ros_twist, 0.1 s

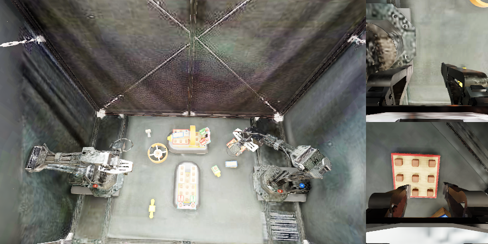R 207 -316 72, 0 -4 -100, -73 -68 2, 52. L -2 334 200, 0 -1 -100, 0 -100 1, 45. Camera -219 19 1228, 44 2 -90, 3 -100 0

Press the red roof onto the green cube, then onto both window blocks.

right_twist: {linear: {x: 0.004, y: -0.005, z: -0.037}, angular: {x: -0.01, y: 0.03, z: -0.04}}
right_gripper: {position: 0.053}
left_twist: {linear: {x: 0.000, y: 0.000, z: 0.000}, angular: {x: 0.00, y: 0.00, z: 0.00}}
left_gripper: {position: 0.046}
